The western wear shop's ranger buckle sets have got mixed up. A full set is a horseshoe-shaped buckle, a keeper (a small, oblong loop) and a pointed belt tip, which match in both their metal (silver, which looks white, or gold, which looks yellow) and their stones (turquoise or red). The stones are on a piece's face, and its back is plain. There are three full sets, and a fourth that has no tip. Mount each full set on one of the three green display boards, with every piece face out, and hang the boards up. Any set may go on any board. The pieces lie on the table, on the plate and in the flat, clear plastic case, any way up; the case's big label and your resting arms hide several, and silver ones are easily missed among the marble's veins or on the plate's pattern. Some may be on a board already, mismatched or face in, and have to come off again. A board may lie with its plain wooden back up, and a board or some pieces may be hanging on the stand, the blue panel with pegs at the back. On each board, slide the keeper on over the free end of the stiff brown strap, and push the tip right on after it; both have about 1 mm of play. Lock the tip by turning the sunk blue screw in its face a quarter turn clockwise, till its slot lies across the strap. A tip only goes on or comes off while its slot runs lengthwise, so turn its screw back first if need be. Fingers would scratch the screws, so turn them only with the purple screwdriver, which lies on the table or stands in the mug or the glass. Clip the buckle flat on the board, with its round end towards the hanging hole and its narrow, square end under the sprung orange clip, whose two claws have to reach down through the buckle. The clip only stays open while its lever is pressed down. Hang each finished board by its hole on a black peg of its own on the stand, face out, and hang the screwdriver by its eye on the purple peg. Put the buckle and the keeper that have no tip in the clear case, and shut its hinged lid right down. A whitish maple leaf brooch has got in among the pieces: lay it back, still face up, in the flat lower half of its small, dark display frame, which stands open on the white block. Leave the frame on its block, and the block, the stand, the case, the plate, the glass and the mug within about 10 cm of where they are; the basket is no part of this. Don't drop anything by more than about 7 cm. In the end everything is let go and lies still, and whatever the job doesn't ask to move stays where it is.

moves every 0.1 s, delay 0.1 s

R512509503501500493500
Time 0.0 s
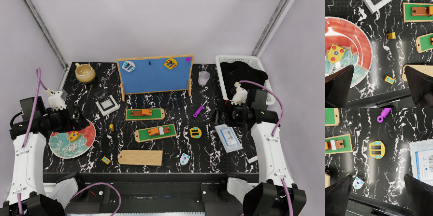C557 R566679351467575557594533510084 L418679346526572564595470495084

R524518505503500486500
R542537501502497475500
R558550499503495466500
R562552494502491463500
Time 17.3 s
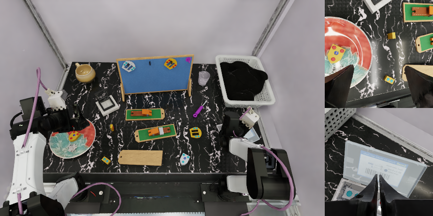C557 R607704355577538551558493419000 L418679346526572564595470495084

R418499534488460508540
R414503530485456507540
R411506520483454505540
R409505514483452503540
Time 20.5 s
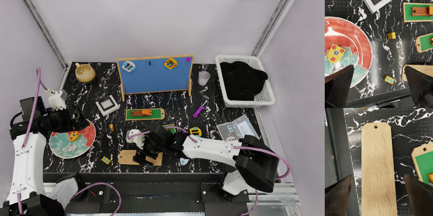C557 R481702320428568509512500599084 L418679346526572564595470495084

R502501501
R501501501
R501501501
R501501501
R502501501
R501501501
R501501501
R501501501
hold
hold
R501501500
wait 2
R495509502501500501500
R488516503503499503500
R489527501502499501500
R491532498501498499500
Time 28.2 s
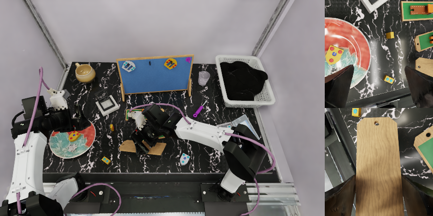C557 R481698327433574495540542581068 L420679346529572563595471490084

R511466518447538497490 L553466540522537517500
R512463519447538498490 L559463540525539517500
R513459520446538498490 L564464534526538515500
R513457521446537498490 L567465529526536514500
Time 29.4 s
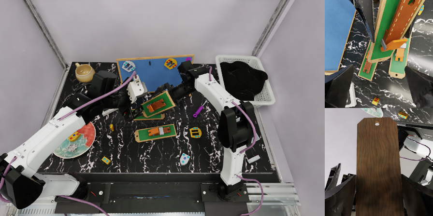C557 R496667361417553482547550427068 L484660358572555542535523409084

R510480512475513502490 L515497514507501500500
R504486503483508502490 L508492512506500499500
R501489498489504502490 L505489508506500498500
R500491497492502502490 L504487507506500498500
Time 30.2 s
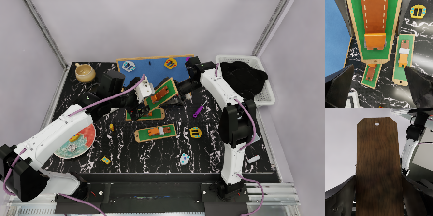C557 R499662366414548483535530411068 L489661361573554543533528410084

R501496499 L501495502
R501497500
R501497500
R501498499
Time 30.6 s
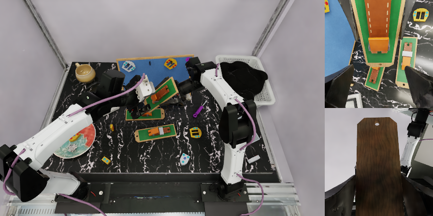C557 R500661366414547482534528410068 L489659362573552544533530410084

R500498499
R500498499
R500498499
hold
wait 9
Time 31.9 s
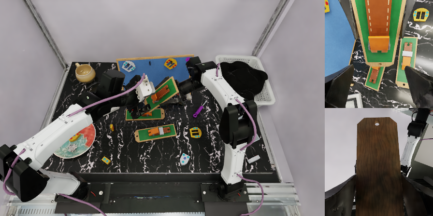C557 R500661366413547482533528410068 L489659363573552544533530411084

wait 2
L509503506501501497500
L518505513502501494500
L523512514501501496500
L525522513498501498500
L518522508496501499500
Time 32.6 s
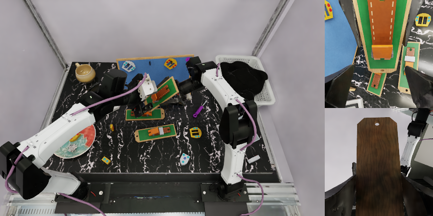C557 R500661366413547482533528410068 L493659365575549545532532411084

L510514506
L503506505
L502503504
L502504504
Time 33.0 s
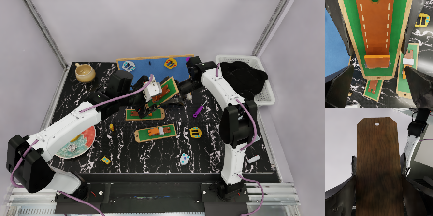C557 R500661366413547483533529410068 L496663366575550543531530410084

L502504503
L501505503
L501506501
L500507500
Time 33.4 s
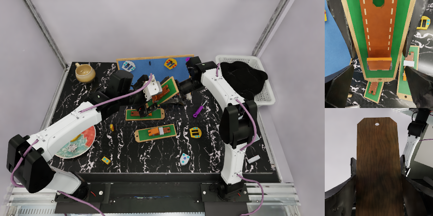C557 R500661366413547483533529410068 L497662366576549544532530410084

L501505499
L501502499
hold
hold
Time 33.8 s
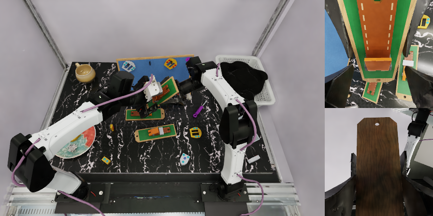C557 R500661366413547483533529410068 L497664366575550543532528410084

hold
L501499500
L502499501
L503500502501500500500
L503500503
L504500504
L503500504
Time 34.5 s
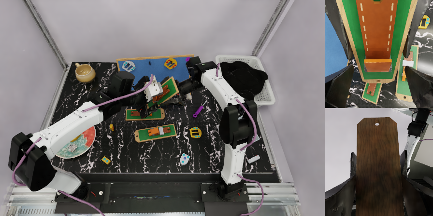C557 R500661366413547483533528410068 L497665367576550542532528410084

L503499503
L502498502
L502497501
L501497501
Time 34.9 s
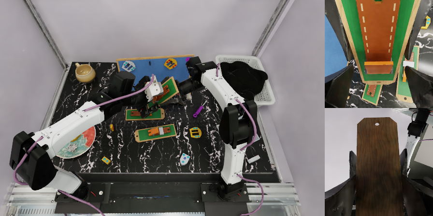C557 R500661366413547483533528410068 L498665367576550542532528410084

L501498501
L501498501
L501498501
L500498501
L499498502
L499498502
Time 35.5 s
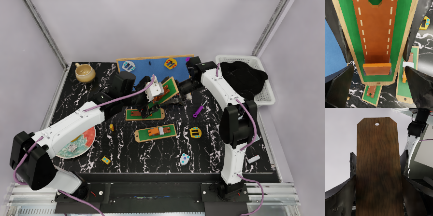C557 R500661366413547483533528410068 L498665367576550542532529410084

L499498502
L499498501
L500498501
hold
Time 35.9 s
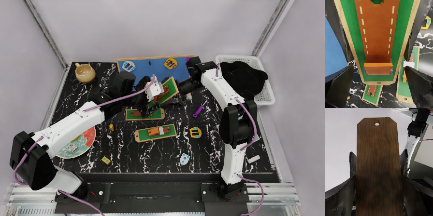C557 R500661366413547483533528410068 L498665367575550543532529410084

hold
hold
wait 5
L500500500500500500471
L500500500500500500471
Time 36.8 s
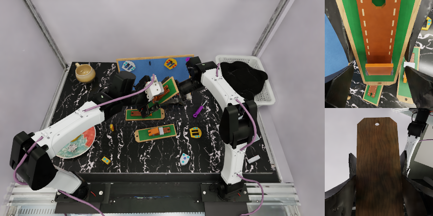C557 R500661366413547483533528410068 L498665367575549543533529410081

L500500500500500500479
L500501500500500500489
L500501500500500500489
L500501500500500500489
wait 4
R500500500500500500514
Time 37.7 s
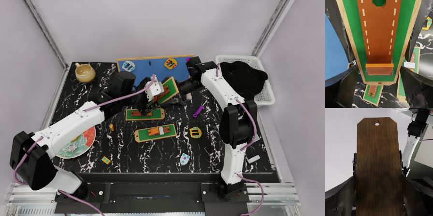C557 R500661366413547483534528410068 L498665367575549543533529410068

R500500500500500500513
R500500500500500500511
hold
hold
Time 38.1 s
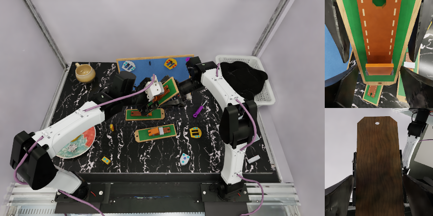C557 R500661366413547483534528410080 L498665368575550543533529410068

hold
R501501498498500500500
R501501496496500499500
R512494496494500499500
R524488496492500499500
R532482504497500500500
R536481513503500502500
R525490510503499502500
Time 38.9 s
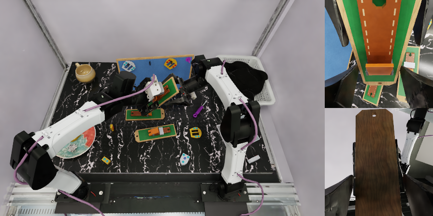C557 R506657367414548483533527409080 L498665368575550543533529410068

R513498502
R503502496497497501500
R500501497497498501500
hold
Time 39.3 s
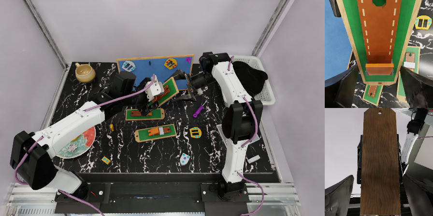C557 R511655369413548485532531410080 L498665368575550543533529410068

hold
hold
hold
hold
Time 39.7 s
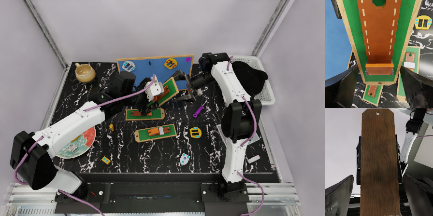C557 R511656369413547483533529410080 L498665368575550543533529410068

R499498500
hold
hold
hold
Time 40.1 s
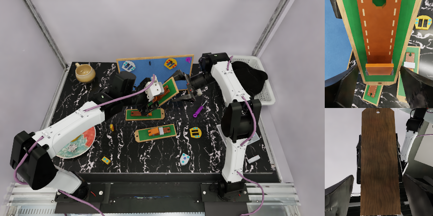C557 R511655369413546483533529410080 L498665368575550543533529410068

hold
R508507500509499495500 L499500499500500501490
R516514500518499490500 L498501499
R535522497532497481500 L497513493496499505490
R551527492543496474500 L496524487492499509490
R567525490552495468500 L493546473486500518490
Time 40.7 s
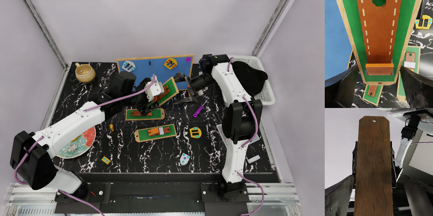C557 R514660367417554486537536415080 L498666367575550544533529410068

R575525490556493464500 L491565460480501525490
R579529492554492459500 L485579450477502532490
R582534495551492456500 L478587444475502537490
R588537496547493451500 L467585439475503541490
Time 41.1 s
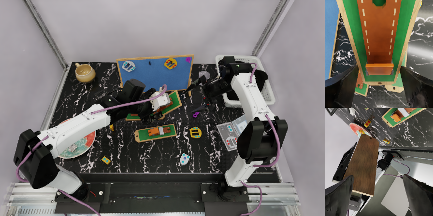C557 R534665361435575513554558439080 L498678357565567535526523406068

R593535497544493448500 L459578437477504544490
R597530495540495445500 L452566436479505545490
R601526494537496442500 L446558436481506546490
R600523488531498442500 L444550440484507544490
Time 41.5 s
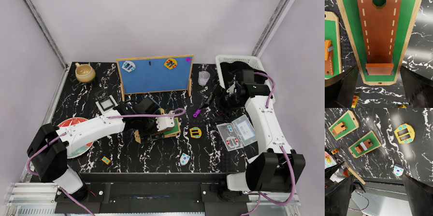C557 R557675355467586539580548464080 L492697341539591517513513402068

R598519484526499442500 L444543446486508542490
R578514486518499452500 L455538460489506533490
R560511488512499462500 L466534472492504524490
R540504498508500475500 L474531483494502517490
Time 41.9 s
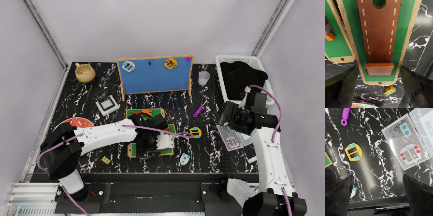C557 R579682346501582557596515475080 L484709327512599506502505400068

R529502503506501483500 L480529489496501512490
R522498507505503488500 L485526492496500509490
R518497507505504491500 L486523493496500508490
R516498506505504492500 L485518492496500509490
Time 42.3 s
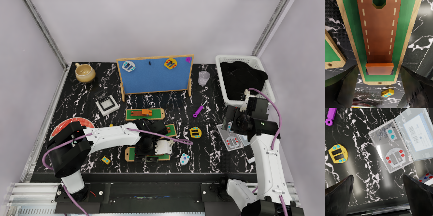C557 R584683345508580559598505479080 L481716325505600504500504400068

R515498506505504493500 L484515491496500509490
R514498505504504494500 L484511491496500509490
R510497505504504495500 L484509491496500509490
R506497504503502497500 L484508491496500509490
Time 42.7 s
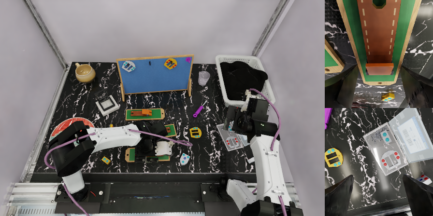C557 R587683345513579560597501477080 L481719325505600504500504400068

R502499502 L484507491496500509490
L484507491495500509490
L484507490495500509490
R498501499 L484506491496500509490
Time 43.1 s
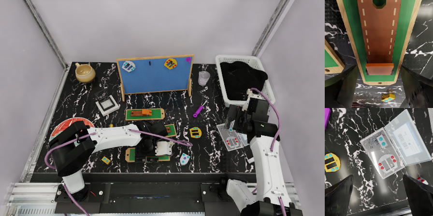C557 R588682346516576562597499476080 L481719325505600504501504400068

R498501499 L487503492497500507490
R498501499 L489501494497500505490
R498501499 L492500496498500503490
R498501499 L493500497498500503490
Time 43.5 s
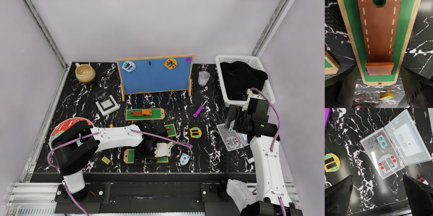C557 R588682346516576562597499476080 L479720324501600502501502400068

L495500498
L497500499
hold
hold
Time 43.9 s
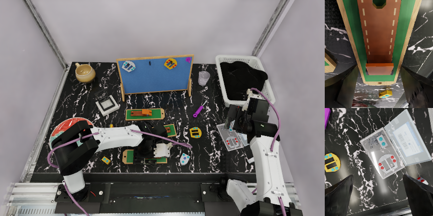C557 R588682346516576562597499476080 L478720323499600501501501400068

L499501500500501500517
L499501499500501500517
L500501500500501500515
L503500502
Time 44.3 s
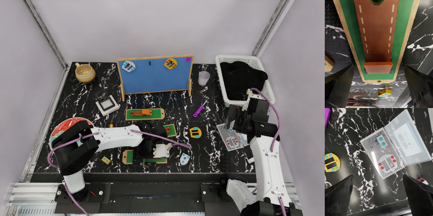C557 R588682346516577562597499476080 L476720322497600500501500400083

L505500503
L505499503
L505499503
L505499503
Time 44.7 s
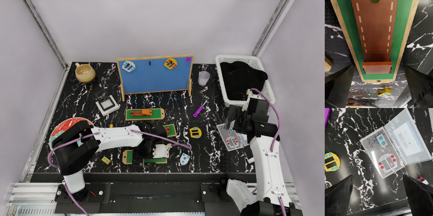C557 R588683346516577562597499476080 L476721322497600500500500400084

L505499503
L504499502
L504499502
L503499502
L502499501
L502499501
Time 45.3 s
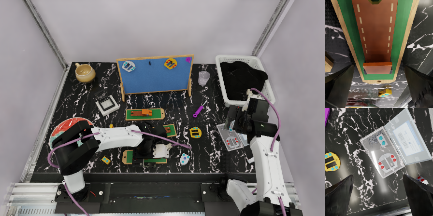C557 R588683346516577562597499476080 L476721322497600500500500400084

hold
hold
hold
R491501505498492500486 L497492498499499501500
R481502510496484500486 L493485495498499503500
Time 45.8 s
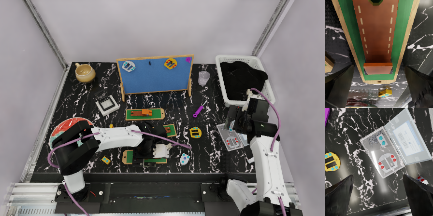C557 R588683346516577562597499476078 L477721323497600500500500400084

R463504520493469499489 L497469494496499501500
R447503529491455498500 L501455493494499498500
R436501534492446497500 L512451499489498485500
R432502533493442497500 L521453502483498473500
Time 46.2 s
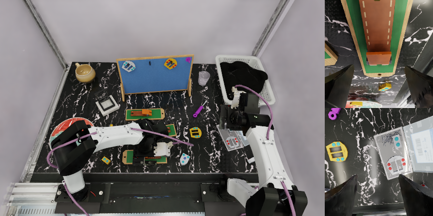C557 R577686351500583556600497504066 L478714323498600499500499400084

R427506527495440497500 L523469514480498461500
R424508522496439498500 L526481522480500453500
R419512516497439499500 L523489530486503445460
R416514511498438501500 L521491534492506439460
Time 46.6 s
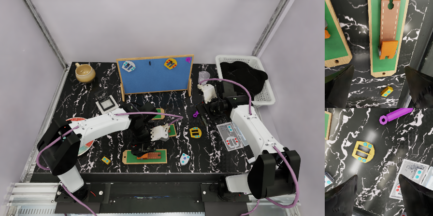C557 R555691359475588540581497558066 L482707330531594485504483402078

R413517504499439503500 L513487537501507437460
R412519498499439504500 L509479542510507436477
R413521490499442506500 L500482538518506441481
R415523485499444507500 L493486534522506446491
